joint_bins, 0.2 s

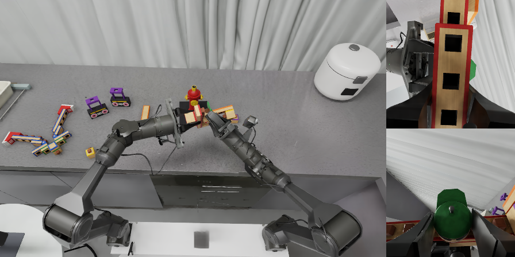R joints 32 69 -40 -21 -47 95, 289 -38 286, 62 72 31, 40 5 -92, 47. L joints -21 72 -67 -83 49 -70, 273 13 299, 36 -93 -11, 87 28 40, 31. Camera -145 11 870, 55 1 -83, 3 -100 0

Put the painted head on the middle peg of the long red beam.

128 128 128 129 128 127 7 128 128 128 128 128 128 0
